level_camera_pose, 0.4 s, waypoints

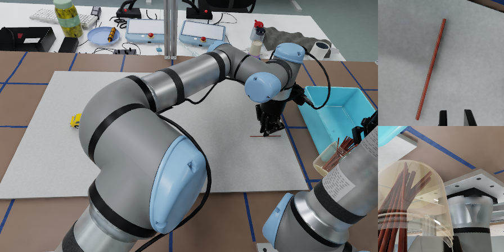R 543 542 326, -58 50 -65, 75 0 -66, 4. L 321 634 486, 11 99 -11, 33 -14 -93, 18. Camera 711, 6 79 62, 100 -7 0
R636635331442550435575500434004 L580658371511599489533486407018

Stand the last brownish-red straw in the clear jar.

R636635331442550435575500434000 L578662378500600500507500400018
